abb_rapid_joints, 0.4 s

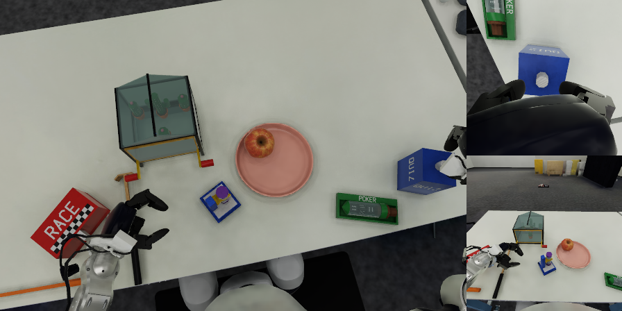R joints -35 -88 51 47 -4 -9 13, 275 -473 154, 2 1 -100, 97 -24 1, 44, tips -21 56 132, -22 107 126, -47 35 52. L joints 1 63 -14 -26 -29 31 -9, 269 143 115, -6 -86 -51, 100 -7 1, 36, tips 21 62 133, 18 101 131, 49 36 55. Camera 181 6 755, 30 -5 -95, -18 -98 0
T_ROB_R: MoveAbsJ [-35.2,-87.6,51.2,46.7,-4.2,-8.7,13.4], vmax, fine, tool0;
T_ROB_R: g_MoveTo 44.0;
T_ROB_R: Set_thumb [-20.6,56.2,132.0];
T_ROB_R: Set_index [-22.3,106.9,125.8];
T_ROB_R: Set_middle [-47.4,34.8,52.2];
T_ROB_L: MoveAbsJ [0.9,62.8,-14.2,-26.0,-28.5,31.4,-9.0], vmax, fine, tool0;
T_ROB_L: g_MoveTo 35.9;
T_ROB_L: Set_thumb [21.0,61.5,132.6];
T_ROB_L: Set_index [18.1,100.6,130.6];
T_ROB_L: Set_middle [49.1,36.2,55.4];

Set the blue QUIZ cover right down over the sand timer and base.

T_ROB_R: MoveAbsJ [-35.2,-87.8,51.3,46.9,-4.2,-8.5,13.3], vmax, fine, tool0;
T_ROB_R: g_MoveTo 49.6;
T_ROB_R: Set_thumb [-20.6,56.3,132.0];
T_ROB_R: Set_index [-22.1,106.3,125.7];
T_ROB_L: g_MoveTo 42.3;
T_ROB_L: Set_index [17.9,100.0,130.4];
T_ROB_L: Set_middle [49.1,36.2,55.2];
